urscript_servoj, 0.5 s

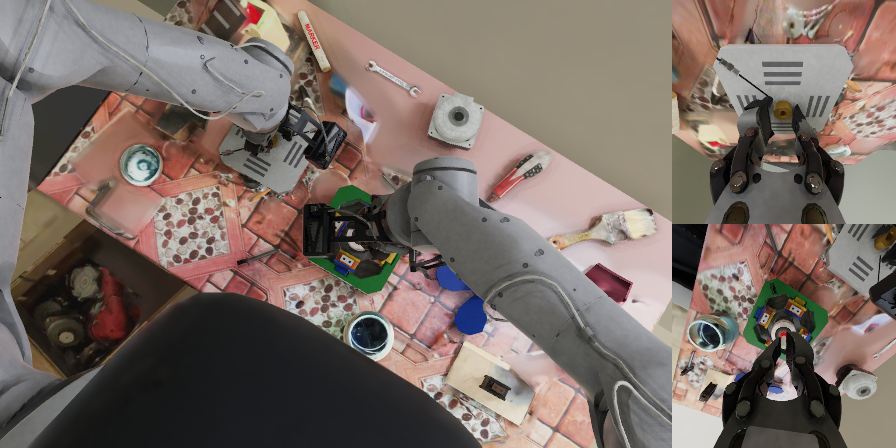R joints -2 -77 -24 -80 -35 -43 33, 331 49 118, -19 30 -94, 84 55 1, 7. L joints -1 -59 47 -77 30 -24 -29, 392 264 32, 0 0 -100, -100 -6 0, 24. Camera 198 8 1078, 13 8 -99, 54 -84 0
servoj([-0.0388, -1.3511, -0.4194, -1.4039, -0.6169, -0.7492, 0.5764]) # right
rq_move(241) # right
servoj([-0.0155, -1.0217, 0.8125, -1.3435, 0.5182, -0.4265, -0.5109]) # left
rq_move(204) # left

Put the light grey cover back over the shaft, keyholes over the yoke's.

servoj([-0.0518, -1.3657, -0.4500, -1.3765, -0.6381, -0.7288, 0.5354]) # right
rq_move(255) # right
servoj([-0.0590, -0.9953, 0.8126, -1.3972, 0.5053, -0.4306, -0.5386]) # left
rq_move(255) # left
